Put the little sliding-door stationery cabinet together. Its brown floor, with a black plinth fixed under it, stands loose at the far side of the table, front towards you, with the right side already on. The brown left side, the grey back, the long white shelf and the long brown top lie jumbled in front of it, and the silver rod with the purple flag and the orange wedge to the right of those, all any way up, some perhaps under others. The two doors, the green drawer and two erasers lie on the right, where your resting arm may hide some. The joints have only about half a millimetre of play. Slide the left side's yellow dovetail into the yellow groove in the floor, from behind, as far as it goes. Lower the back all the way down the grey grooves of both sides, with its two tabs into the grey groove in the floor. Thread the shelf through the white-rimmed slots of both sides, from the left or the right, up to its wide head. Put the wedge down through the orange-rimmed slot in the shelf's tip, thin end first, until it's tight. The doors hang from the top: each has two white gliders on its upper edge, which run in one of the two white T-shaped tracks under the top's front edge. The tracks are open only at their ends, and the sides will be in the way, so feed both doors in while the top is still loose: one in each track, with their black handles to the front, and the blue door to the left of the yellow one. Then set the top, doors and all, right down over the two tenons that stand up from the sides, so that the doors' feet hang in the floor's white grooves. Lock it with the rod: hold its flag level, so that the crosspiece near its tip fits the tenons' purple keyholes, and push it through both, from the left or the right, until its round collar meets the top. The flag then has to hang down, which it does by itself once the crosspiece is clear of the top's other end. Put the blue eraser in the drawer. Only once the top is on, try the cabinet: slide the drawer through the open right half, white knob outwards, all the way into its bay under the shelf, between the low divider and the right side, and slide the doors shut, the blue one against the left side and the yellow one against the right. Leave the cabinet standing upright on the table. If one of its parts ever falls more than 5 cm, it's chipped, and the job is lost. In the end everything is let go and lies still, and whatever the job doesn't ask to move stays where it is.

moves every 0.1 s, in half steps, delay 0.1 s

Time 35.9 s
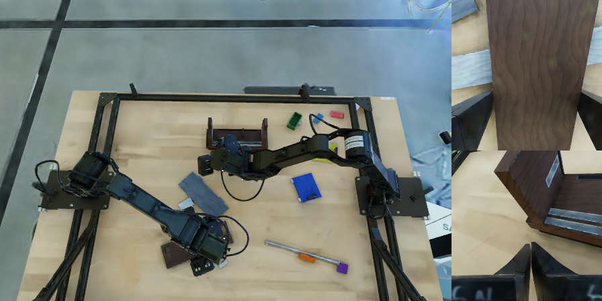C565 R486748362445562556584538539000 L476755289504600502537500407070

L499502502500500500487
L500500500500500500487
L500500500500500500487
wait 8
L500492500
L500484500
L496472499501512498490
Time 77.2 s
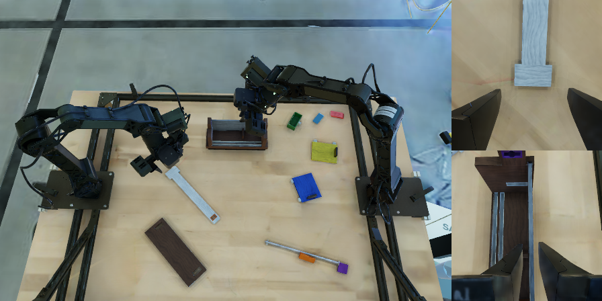C565 R510729385452588500502501600014 L450745351515597481428497431059

L496490502492500488500
L500496503
hold
hold
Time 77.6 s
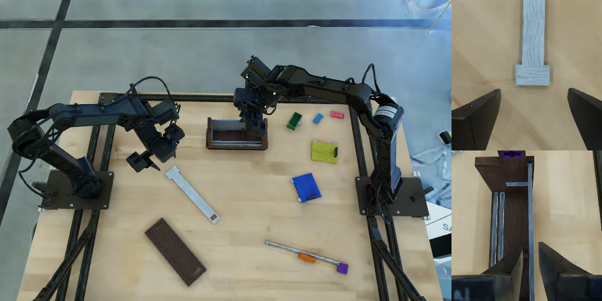C565 R510729385452588500502501600014 L449743352522594475428499431059

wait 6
L503510497
L505520494
L509538489
L513550487
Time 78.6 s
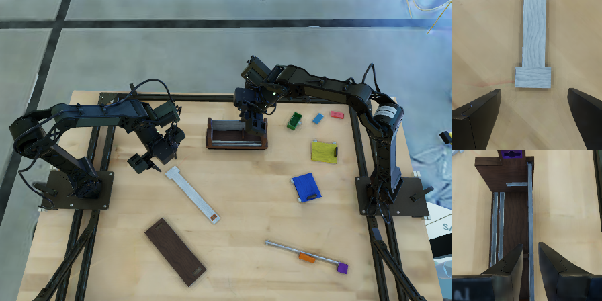C565 R510729385452588500502501600014 L450746351523594475428499431059

L513550487
L510542490
L507526495
L503514497
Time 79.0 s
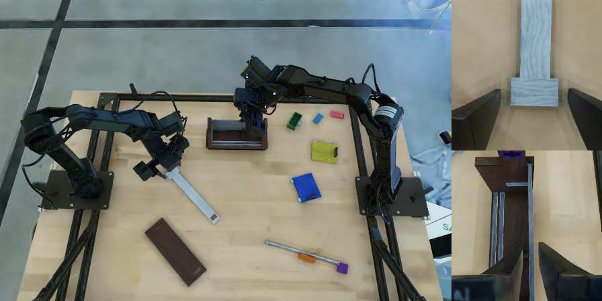C565 R510729385452588500502501600014 L452755349523594475428499431059

L503504500
hold
L500502500500500500470
L500502500500500500470
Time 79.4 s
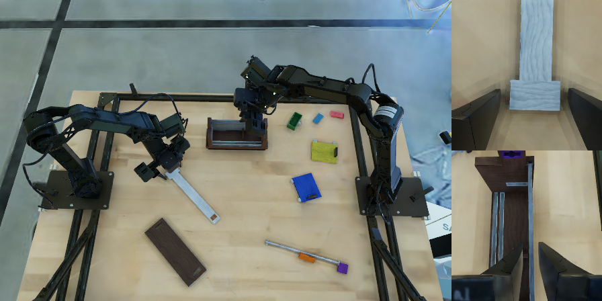C565 R510729385452588500502501600014 L452756349523594475428499431054

L500502500500500500481
L500500500500500500488
L500500500500500500488
L500500500500502500488
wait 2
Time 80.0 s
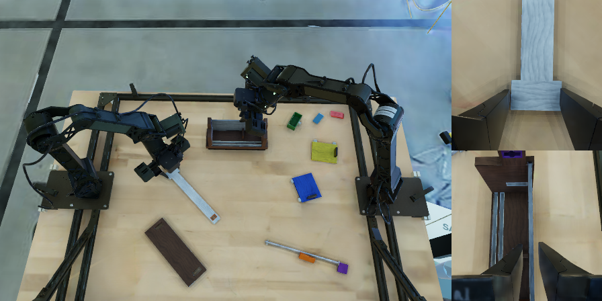C565 R510729385452588500502501600014 L452756349523594475428499431043

hold
hold
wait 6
R511500496503498497540 L500492500
R525498495501500496540 L500484500
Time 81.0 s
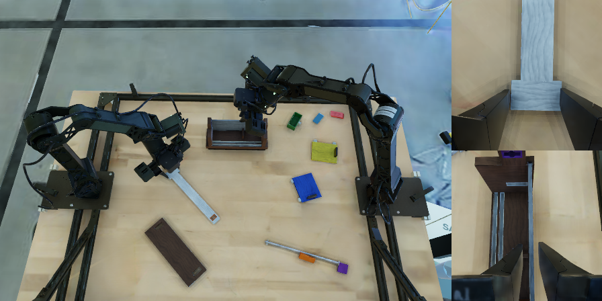C565 R511729385452588500501500600020 L452756349522594475427499431043

R551498482500500490540 L487462510500496500490
R572498476501500486534 L471446520500490500490
R583500472502500481522 L434438534501478498490
R583500475502500481509 L403436542501468498490
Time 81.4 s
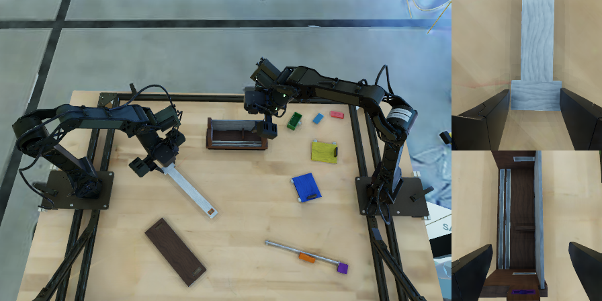C565 R522728381459591501501499600074 L448748352523594477431499427043

R561500480502500488500 L386448535500460500490
R540502486501500493500 L383458526500456500490
R519502492 L410474540500450500490
R505502497 L436484562500446500490
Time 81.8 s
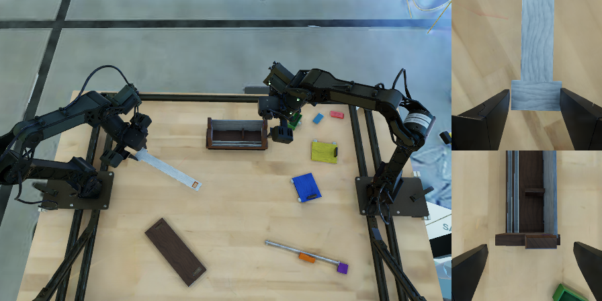C565 R532728378465594502501498600079 L426738359529594484455499411043

L466500591500444497490
L481510614500444497490
L502516595501458498490
L515518564501472498490
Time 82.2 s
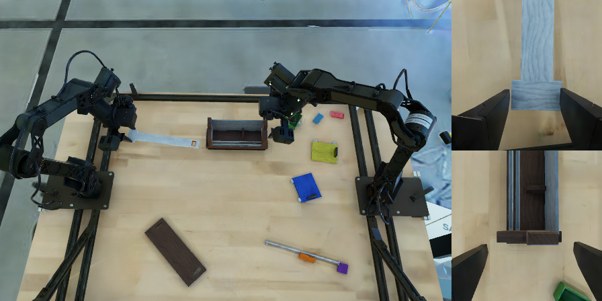C565 R533728377466594502501498600079 L420738377533594496490499400043

L520516526501488498490
L518508510
L511504499
L503500500
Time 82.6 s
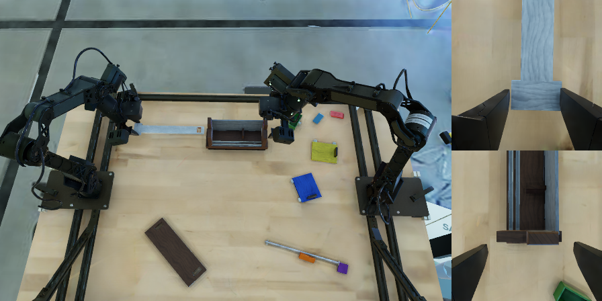C565 R533728377466594502501498600079 L423741382534594499499500400043

L500500500
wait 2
R497506500 L503500500
R496514499 L504500501
R490526500 L507502501
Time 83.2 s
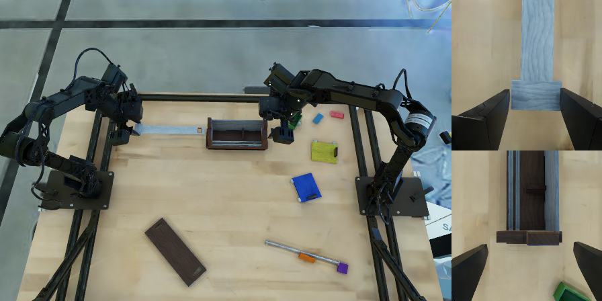C565 R533728377466594502501498600079 L423741382534594499499500400043

R487532500501498498500 L510504500503500500490
R487532500 L510504500
R488528498 L507504501
R493520499
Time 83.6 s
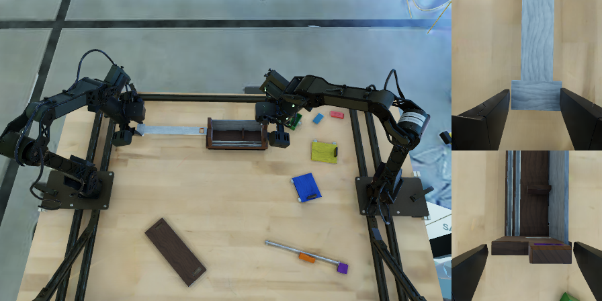C565 R531734377467594502499498600079 L425742382534594500499501400043

R496512499
hold
hold
R500500500500500500477
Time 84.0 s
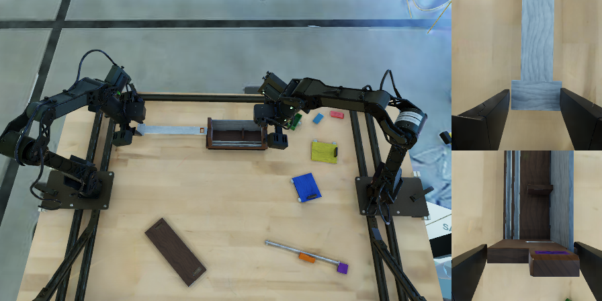C565 R530736377467594502500498600079 L425742382534594500499501400043

R500500500500500500477
R500500500500500500486
R500500500500500500486
R500500500500500500486
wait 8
L503498500
L504500498
L511500499
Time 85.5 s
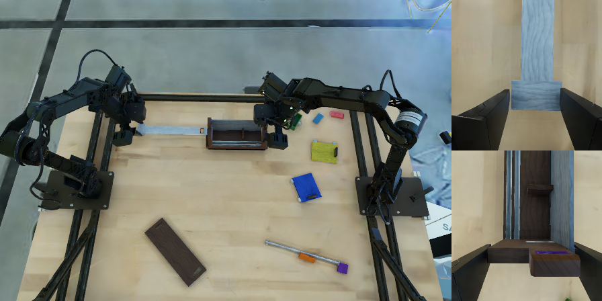C565 R530736377467594502499497600071 L425742382534594500499501400043

L516500500
L520498501
L520498501
L516500500
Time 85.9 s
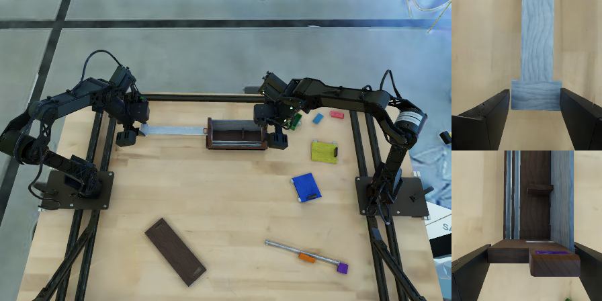C565 R530736377467594502499497600071 L428742382534594500499501400043

L510500500
hold
hold
hold
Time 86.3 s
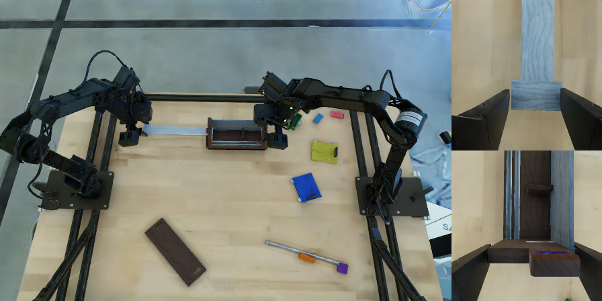C565 R530736377467594502499497600071 L430742382534594500499501400043

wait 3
L506498499
L510498500
L521500499
L531500500
L538498500
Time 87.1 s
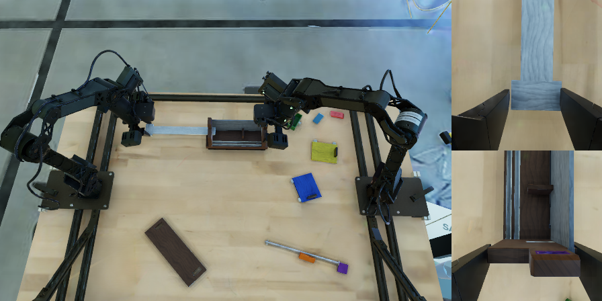C565 R530736377467594502499497600071 L433742382533594500499501400043

L542500499
L544500500
L542500499
L544498497498500499490
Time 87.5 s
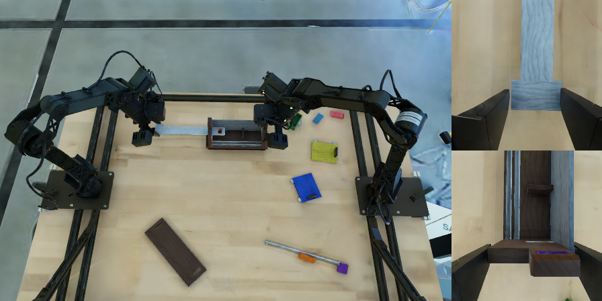C565 R530736377467594502500497600071 L441742382533594500499501400044

L544500497
L544498500
L542500499
L542500499
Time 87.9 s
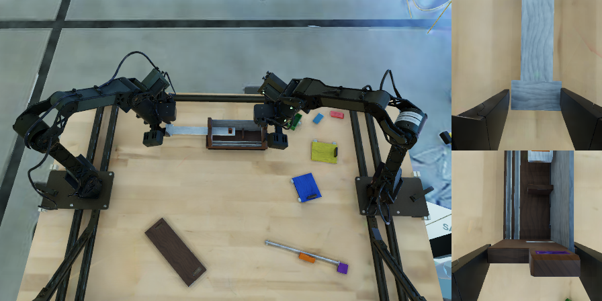C565 R530736377467594502500497600071 L450742382533594500499500400044

L541500497
L544498500
L544498500
L542500499500500497490
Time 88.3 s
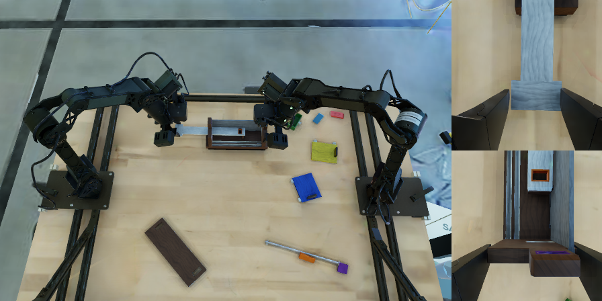C565 R530736377467594502500497600071 L458742382533594500499500400044

L542498499
L539500496
L538498498
L527498499
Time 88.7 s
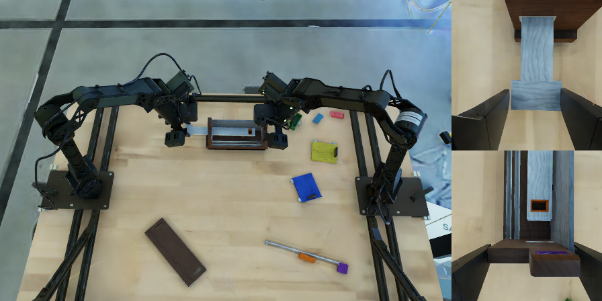C565 R530736377467594502500497600071 L467742381534594500499501400044

L518500500
L507500501
hold
hold
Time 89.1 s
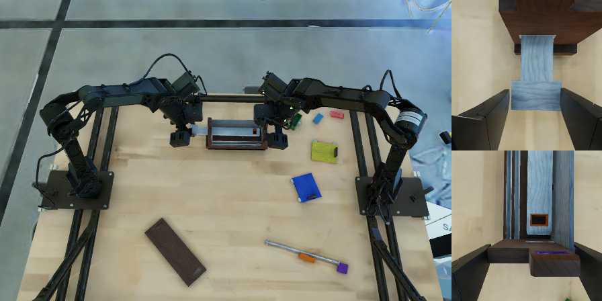C565 R530736377467594502500497600071 L470742381534594500498501400044

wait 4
L500500500
L501500498498500499490
L503498500
L503498497498500496490
hold
hold
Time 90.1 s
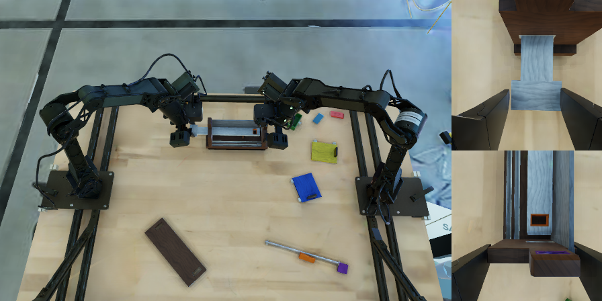C565 R530736377467594502500497600071 L470742381535594500499500400044

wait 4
L504498501
L507498501
L514500499
L518500497
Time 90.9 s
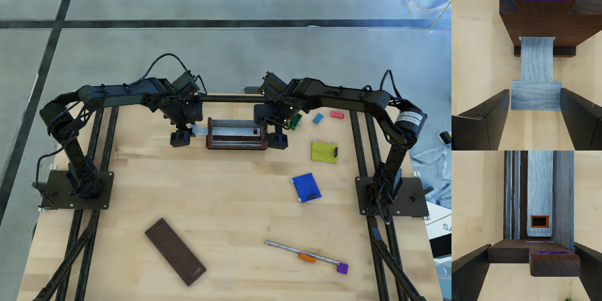C565 R530736377467594502500497600071 L470742381535594499499500400044

L520498498
L521498499
L518498500
L513500500
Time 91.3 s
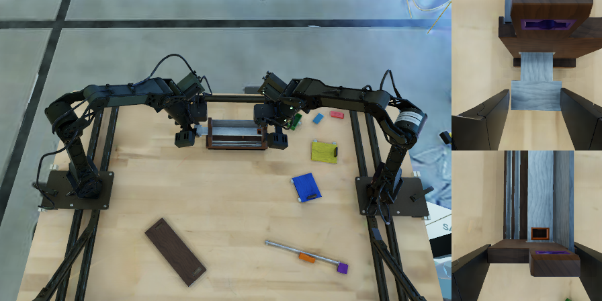C565 R530736377467594502500498600071 L474742381535594499499500400044

L506500499
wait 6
L504500498
L507498501
L513498500498500499490
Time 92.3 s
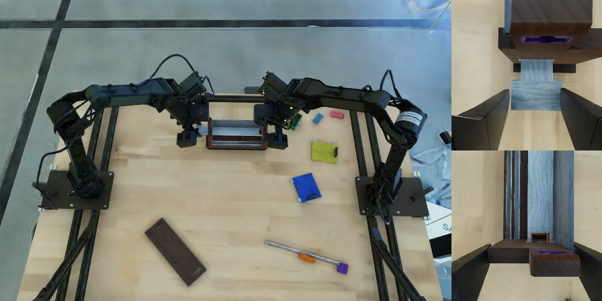C565 R530736377467594502500498600071 L475742381535594499499500400043

L518498500
L520498501
L520498501
L516498500
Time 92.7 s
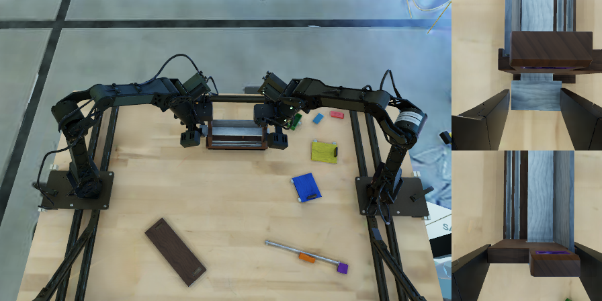C565 R530736377467594502500498600071 L478742381536593499499499400043

L510500500
L506498499
hold
hold
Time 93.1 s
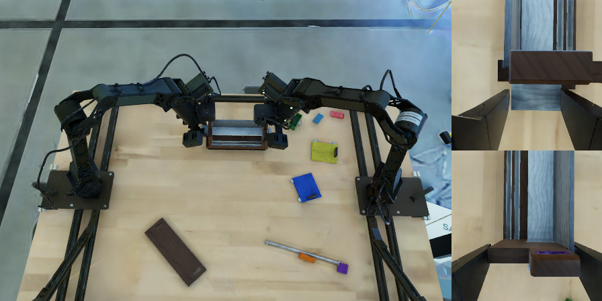C565 R530736377467594502500498600071 L480742381535594499499499400043

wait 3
R500500500500500500514 L503500500498500499514
R500500500500500500510 L500500500498500499512
R500500500500500500508 L502498501498500499508
L493504502
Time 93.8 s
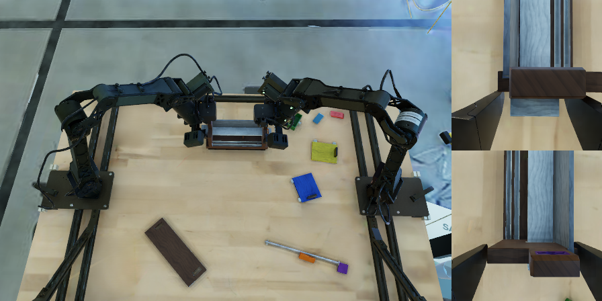C565 R530736377467594502500497600078 L481741381537593498498498400054

L496502502
hold
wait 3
R503492500 L497494500
R506486499 L494488501
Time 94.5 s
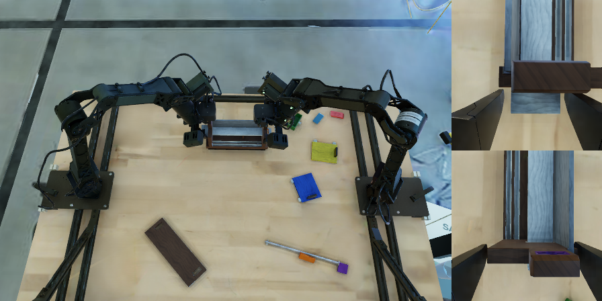C565 R530736377467594502500498600079 L480741381536593498499498400054

R513462500 L490476500
R520440504 L488464498503500500500
R521426487501492498500 L490466500
R520424470503482497500 L490474500
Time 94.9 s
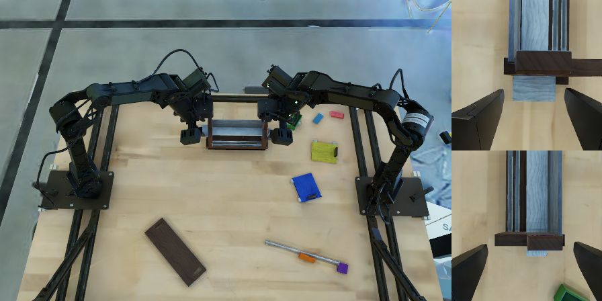C565 R533728377467594502499497600079 L478737381536593499499499400054

R505452431504462495465 L494484501
R489482406504444495465 L499494502
R482512377505428494477
R483526367506422492495
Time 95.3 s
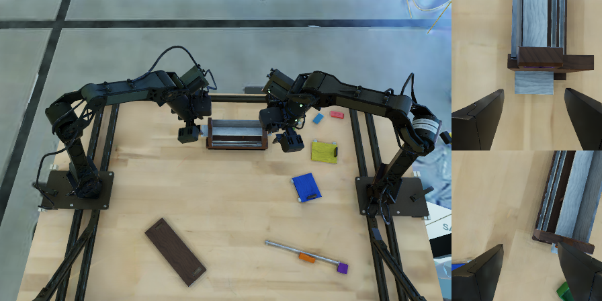C565 R533720363470595495470496595047 L477734381536593499499499400054

R492534359506416492500
R500532358505414494500
R516534361505414494500
R526532361505414497500
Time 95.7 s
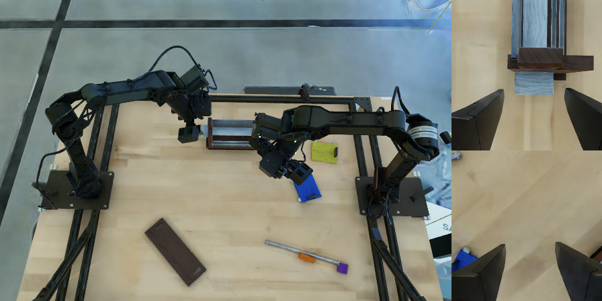C565 R532726335481597484422496562045 L477734381536593499499499400054

R542534364504412495500
R549530367503410497500
R563530376501408498500
R572530381501408498500
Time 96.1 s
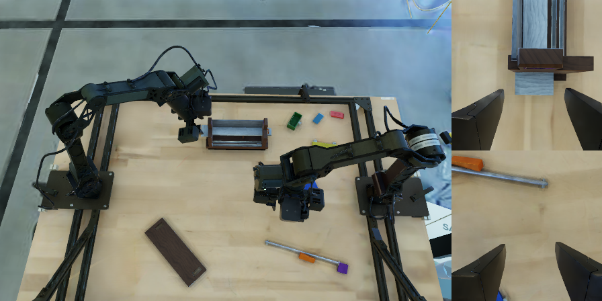C565 R541733308496598478400497505045 L477734381536593499499499400054

R586530389503408497500
R592528397500408497500
R604530412500406497500
R608528423498406496500
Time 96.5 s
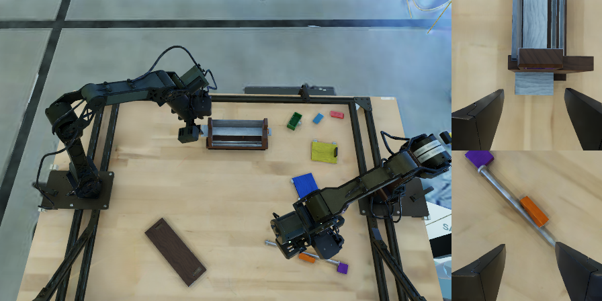C565 R558738287512597481418499443045 L477734381536593499499499400054

R603524437498414496500
R597522451498422496500
R570516472498444496500
R547510484497464497500
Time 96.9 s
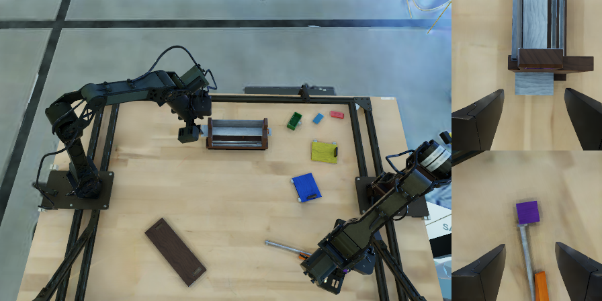C565 R578743275524597490462500407045 L477734381536593499499499400054

R519504495498484499500
R507500498
hold
hold
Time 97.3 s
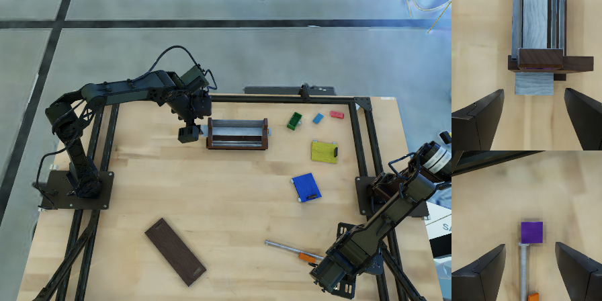C565 R582744274526596492473499404045 L477734381536593499499499400054

hold
R501510496
R504520495
R508540496
R512552495499500502500
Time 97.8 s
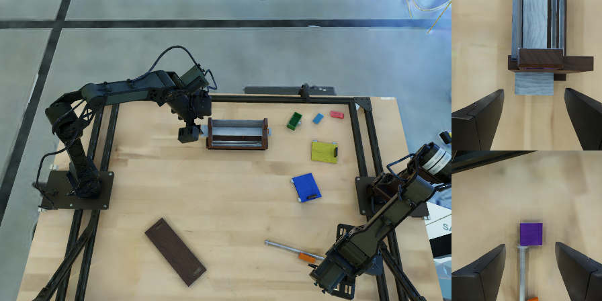C565 R582746274526596492473499404045 L477734381536593499499499400054

R512550495
R511540493
R507526498
R503514500
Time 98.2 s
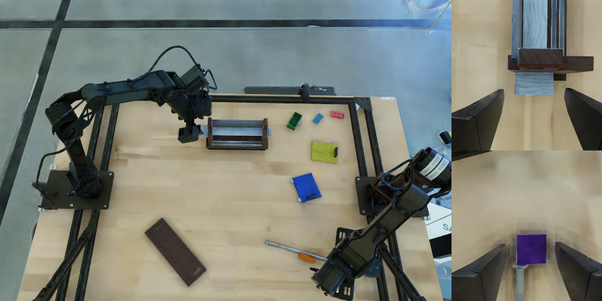C565 R584755273525596491474498404045 L477734381536593499499499400054

R503506500
hold
R502502501500500497469
R502502501500500497469
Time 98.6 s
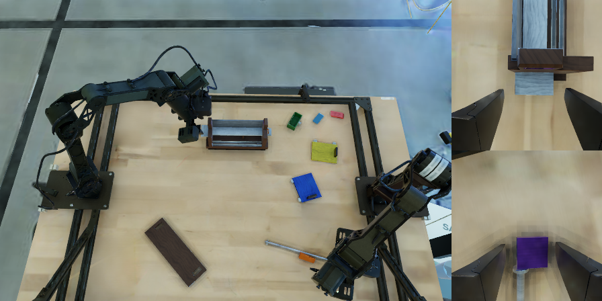C565 R585756273525596491473498404039 L477734381536593499499499400054

R502502501500500500480
R497494495496500502487
R500496500500500500487
R500498500500500500487
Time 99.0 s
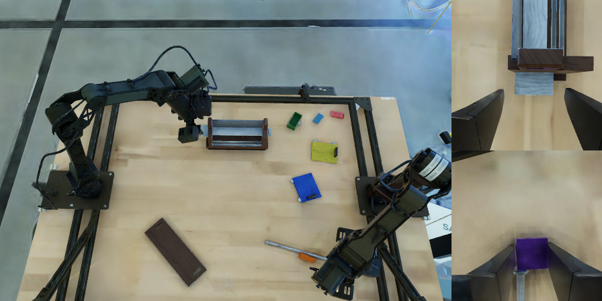C565 R585756273525596491473498404028 L477734381536593499499499400054

hold
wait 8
R500498503
R501496506
R506486515
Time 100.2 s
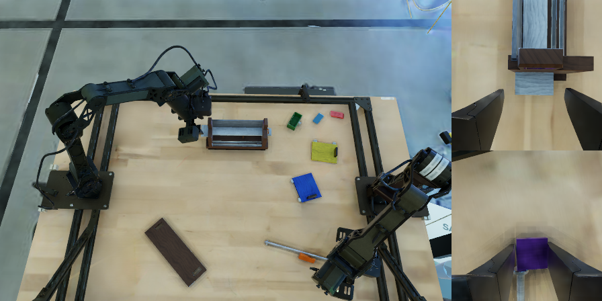C565 R585755273525596491473498404028 L477734381536593499499499400054

R508476522
R492460525500508500490
R476448527500512500490
R439442527503524500490
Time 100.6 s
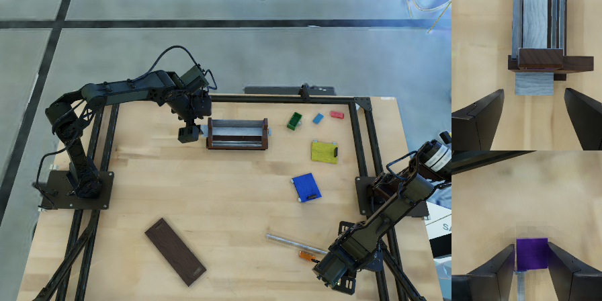C565 R584749277525596490470498405028 L477734381536593499499499400054

R412444526504534498490
R387466537507542498490
R379488546507544495490
R386520554507542495490
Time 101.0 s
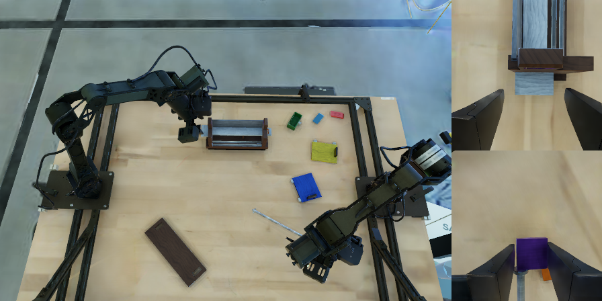C565 R566741283523596487448501414028 L477734381536593499499499400054

R395538559505540497490
R427546548505528497490
R448546535501520498490
R479536516501508498490
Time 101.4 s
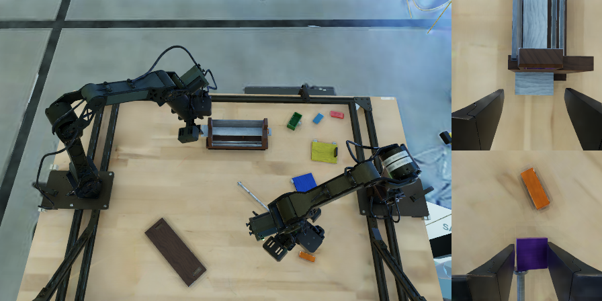C565 R548748293522596485429505429028 L477734381536593499499499400054

R495524506
R501510498
R500504500
hold
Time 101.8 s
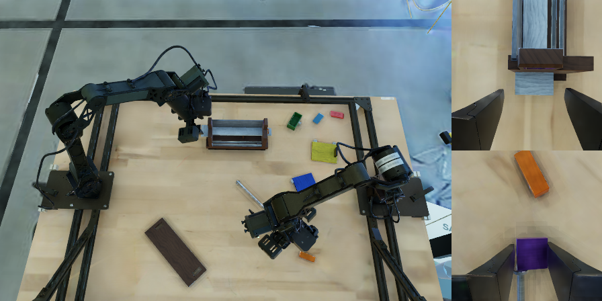C565 R546752294522596485428506431028 L477734381536593499499499400054

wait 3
R500504500
R500508500
R502512501
R499516502
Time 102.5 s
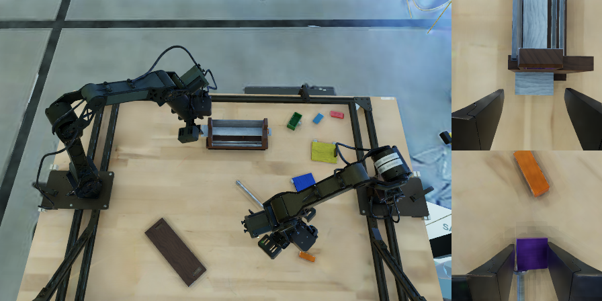C565 R546753295523596485428506431028 L477734381536593499499499400054

R500514500500502500490
R500510500
R502506501
hold
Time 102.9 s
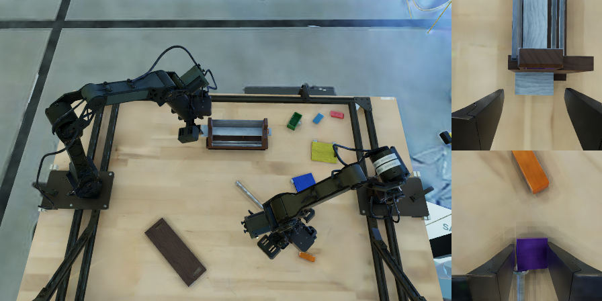C565 R546755295522596484427505431028 L477734381536593499499499400054

hold
hold
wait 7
R498500499500500500514
R500500500502500501511
